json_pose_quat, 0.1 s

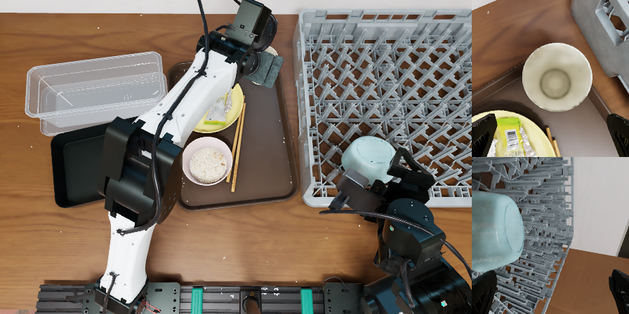R 237 -251 196, 89 -23 -39, 37 -13 92, 91. L 517 -6 125, 51 -23 -83, -43 -90 -1, 91. Camera 62 33 786, 32 0 -95, 0 -100 0
{"right": {"position": [0.237, -0.251, 0.196], "rotation": [0.431, 0.666, 0.502, 0.345], "gripper": 0.091}, "left": {"position": [0.517, -0.006, 0.125], "rotation": [0.061, 0.932, -0.210, 0.288], "gripper": 0.091}}

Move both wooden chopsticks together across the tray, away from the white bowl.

{"left": {"position": [0.484, 0.000, 0.154], "rotation": [0.060, 0.945, -0.186, 0.263], "gripper": 0.087}}
